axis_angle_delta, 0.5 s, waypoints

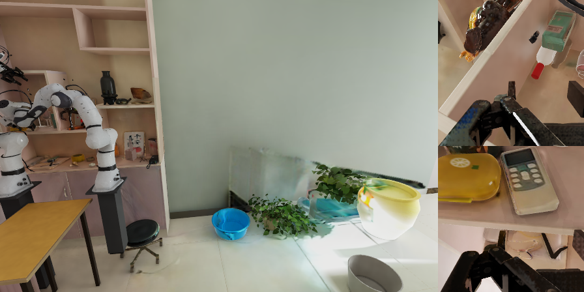R 330 392 350, 72 21 -66, 19 -98 -11, 77. L 299 311 715, 61 -42 -67, 8 88 -47, 60. Camera -1484 -930 711, 95 -12 -29, -12 -99 0

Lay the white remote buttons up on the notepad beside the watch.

right position: 3.8 0.4 2.7; rotation: -0.51 0.04 0.86 13.1; gripper: 7.6
left position: 0.0 0.0 0.0; gripper: 6.0
